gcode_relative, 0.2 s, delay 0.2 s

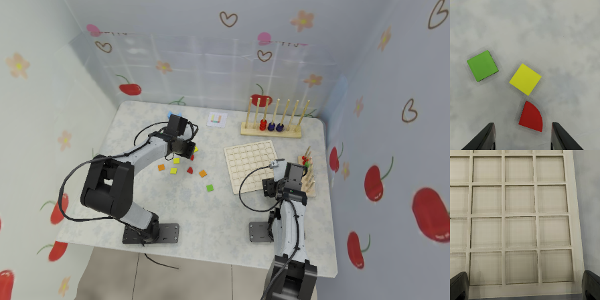R 188 -245 36, 58 6 -82, 16 -99 4, 79. L 328 108 72, 42 -17 -89, -41 -91 -2, 39. Camera -168 -46 914, 50 0 -87, -1 -100 -1

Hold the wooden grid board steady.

T1 G91 G1 X0.0 Y0.0 Z0.0 A0.0 B0.0 C0.0 S80.1
T2 G91 G1 X0.0 Y-0.9 Z-5.6 A-0.3 B0.2 C-0.6 S38.1
